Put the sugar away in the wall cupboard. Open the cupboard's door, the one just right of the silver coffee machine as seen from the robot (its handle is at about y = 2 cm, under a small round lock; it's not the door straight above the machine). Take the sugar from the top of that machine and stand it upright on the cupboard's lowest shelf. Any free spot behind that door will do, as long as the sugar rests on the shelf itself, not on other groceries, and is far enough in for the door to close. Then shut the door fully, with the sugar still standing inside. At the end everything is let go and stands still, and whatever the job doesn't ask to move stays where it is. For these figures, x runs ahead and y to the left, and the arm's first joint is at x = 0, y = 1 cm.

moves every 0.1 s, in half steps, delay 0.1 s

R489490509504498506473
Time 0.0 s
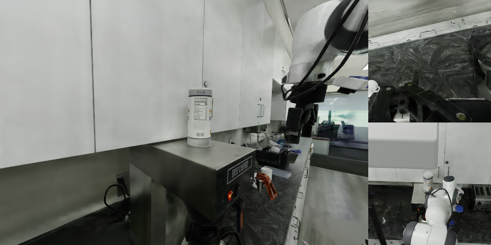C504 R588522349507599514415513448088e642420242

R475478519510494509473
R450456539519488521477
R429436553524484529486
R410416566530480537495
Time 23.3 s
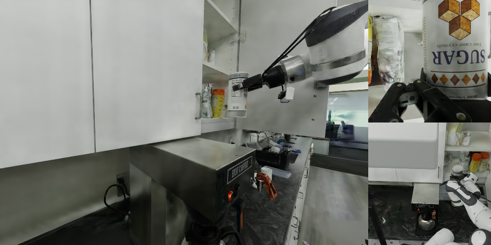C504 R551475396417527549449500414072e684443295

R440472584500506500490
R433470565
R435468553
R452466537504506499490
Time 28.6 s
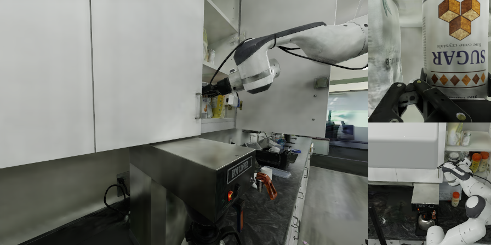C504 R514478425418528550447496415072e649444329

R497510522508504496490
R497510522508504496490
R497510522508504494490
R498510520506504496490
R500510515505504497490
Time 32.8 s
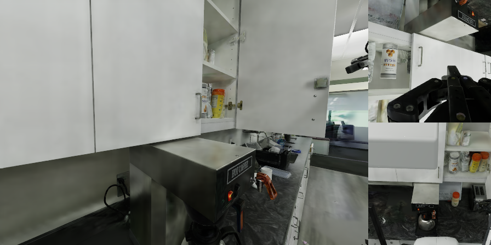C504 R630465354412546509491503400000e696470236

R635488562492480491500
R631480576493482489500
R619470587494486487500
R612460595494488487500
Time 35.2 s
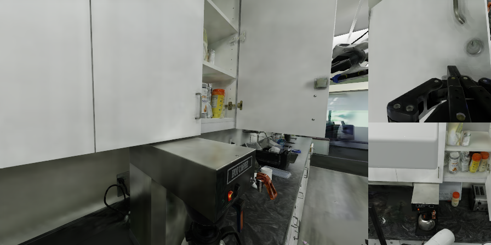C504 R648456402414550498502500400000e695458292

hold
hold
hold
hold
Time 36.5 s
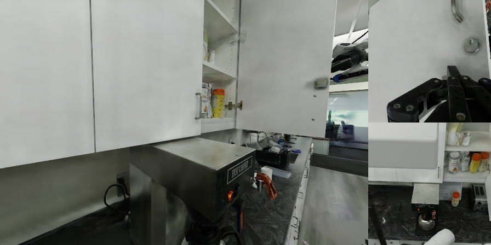C504 R647456402413550498502500400000e696458291

R502496501
R504496499
R504498499
R504498499
hold
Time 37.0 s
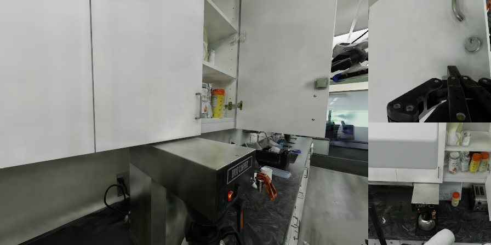C504 R647455402413549498502500400000e696458291

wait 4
R491502495
R479502493
R470502490
R460504487
R455506483498504499500
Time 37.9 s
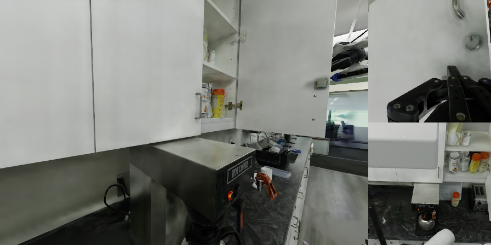C504 R645455402413550497503501400000e696458290

R453506477498506499500
R443508461498512499500
R433508447498514499500
R409510429497518501500
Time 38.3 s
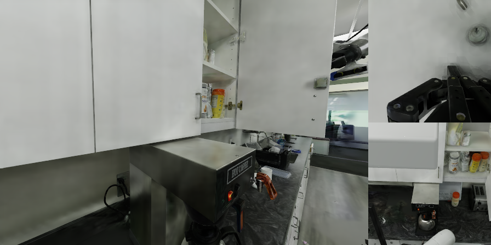C504 R638454400413550501500501400000e696457285

R386512415496522501500
R362514412496524501500
R346518411496526501500
R335520420496528501500
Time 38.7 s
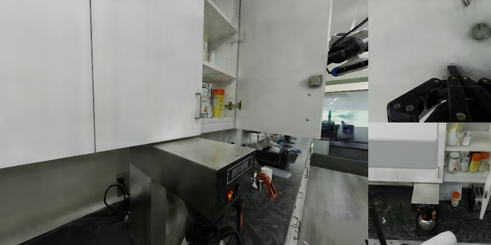C504 R622453390414550510489502401000e697454271

R332522427496528501500
R332524442497528501500e481482433
R334526455497528501500e475472454
R337526471496528501500
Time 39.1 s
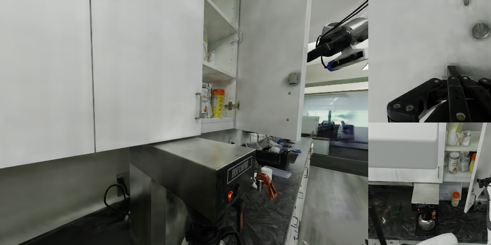C504 R601452383416550520477502403000e694451261

R339528484496528501500
R344530502494530498500
R343530519495530496500
R342528535495530496500
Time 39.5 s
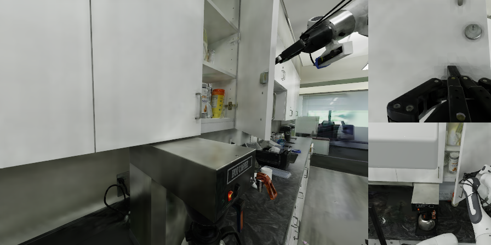C504 R577452380418548531465501406000e689445261

R340528547496530494500
R346528562496530494500
R353526573496530494500
R371522581496528494500
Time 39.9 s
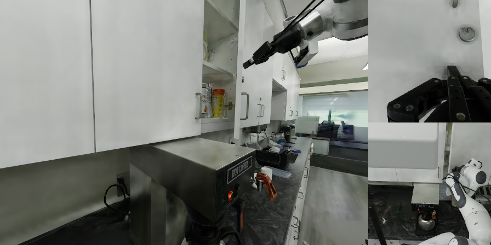C504 R551453385423548542452500412000e674430269

R387516585497526495500
R409514582497522495500
R425510577499520496500
R445508566499518496500
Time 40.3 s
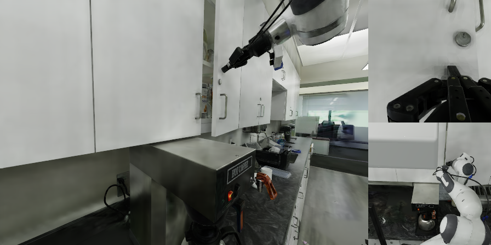C504 R537454393427549548444499417000e659420276

R460508561499514497500
R471508552499512497500
R478508548500510500500
R482508543500508500500
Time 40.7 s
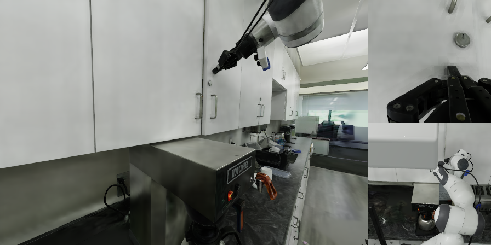C504 R529454399430550552440500420000e648417280

R485508541500508500500
R492508533500506500500
R495508528500506500500
R502510521
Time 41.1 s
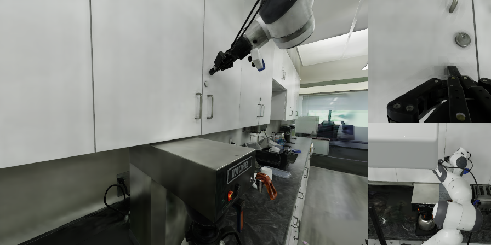C504 R526454402431550553439500421000e644416282

R504510520
R504510520
R504510520
R504510520
R504510520
R515512507
R527512496
R548518473501504498540
R570524451501504498540
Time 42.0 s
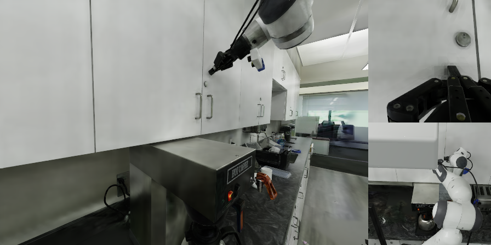C504 R527454402432550554438500421003e645416280

R588532429501502498540
R596536415500502500540
R592536416499500502540
R584536420499500502540
